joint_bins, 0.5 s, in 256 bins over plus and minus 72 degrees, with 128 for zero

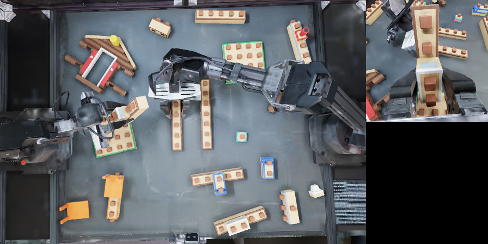R joints -22 49 -28 32 83 62, 69 40 12, -56 -1 -83, 1 100 -2, 31. L joints 9 -29 74 157 16 -165, 69 173 114, 23 -84 -49, -96 -28 4, 31. Camera -8 15 856, 7 1 -100, -3 -100 -1

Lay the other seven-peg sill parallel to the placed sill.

128 128 128 128 128 128 0 128 128 128 128 128 128 0
